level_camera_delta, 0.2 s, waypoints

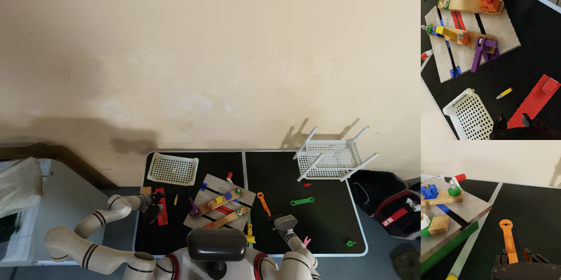R 320 1285 294, -24 64 73, 95 0 31, 34. L -248 1178 333, 30 90 32, -63 44 -64, 34. Camera 1329, 0 87 50, 100 0 0

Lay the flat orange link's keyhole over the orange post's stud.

R500500500500500500499 L500500500500500500499
